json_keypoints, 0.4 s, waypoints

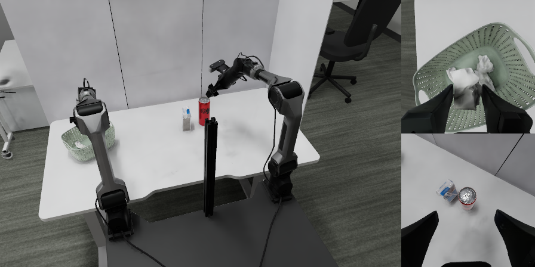R 425 -169 237, 52 33 -79, 55 -84 1, 93. L 437 405 112, 19 21 -96, 5 -98 -20, 45. Camera -672 180 1013, 72 -18 -67, -25 -97 0
{"right": {"points": [363.5, -209.0, 331.5, 394.5, -122.0, 236.3, 456.5, -216.7, 237.2]}, "left": {"points": [413.4, 380.7, 227.5, 438.1, 373.6, 105.8, 435.1, 437.2, 118.9]}}

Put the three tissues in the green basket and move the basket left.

{"right": {"points": [363.6, -209.0, 331.5, 394.3, -121.8, 236.2, 456.7, -216.9, 237.2]}, "left": {"points": [422.5, 411.5, 175.2, 444.0, 407.3, 53.3, 440.1, 466.9, 65.9]}}
